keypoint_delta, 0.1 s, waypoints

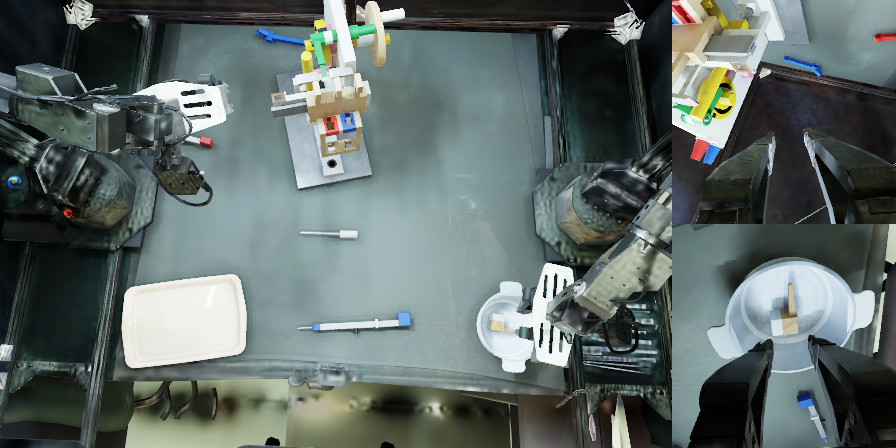R 307 883 77, -7 100 -4, -22 -5 -97, 27. L -180 664 388, 32 74 59, -94 34 8, 22. Camera 972, -1 96 27, 100 1 0

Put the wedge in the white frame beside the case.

R501512491507498512507502503 L501500500495502501503499499
